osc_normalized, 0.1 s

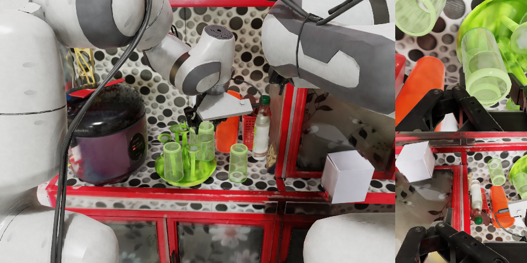R 354 -177 407, 49 0 -87, 2 100 2, 87. L 598 31 160, 28 11 -95, -34 94 1, 53. Camera -308 -6 738, 84 6 -54, 5 -100 -2

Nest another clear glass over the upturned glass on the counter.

[0.000, 0.000, 0.000, 0.000, 0.000, 0.000, -0.99, -0.001, -0.001, 0.103, 0.000, 0.000, 0.000, 0.71]
